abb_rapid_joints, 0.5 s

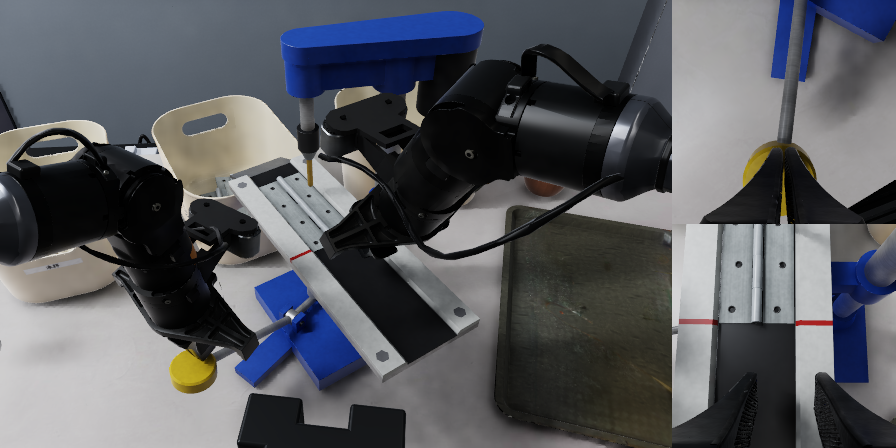R joints 51 84 -69 -10 51 20, 276 -65 217, 44 22 -87, 47 -88 1, 34. L joints -47 89 -59 0 60 -2, 227 121 122, 10 -8 -99, -60 -80 0, 0. Camera -116 6 597, 73 -5 -68, -7 -100 0
T_ROB_R: MoveAbsJ [51.2,83.7,-68.5,-9.8,51.0,20.2], vmax, fine, tool0;
T_ROB_R: g_MoveTo 33.7;
T_ROB_L: MoveAbsJ [-46.6,88.7,-59.4,0.2,59.8,-1.7], vmax, fine, tool0;
T_ROB_L: g_MoveTo 0.0;

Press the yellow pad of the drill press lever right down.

T_ROB_R: MoveAbsJ [25.4,70.2,-59.7,7.3,53.7,-13.2], vmax, fine, tool0;
T_ROB_R: g_MoveTo 43.8;
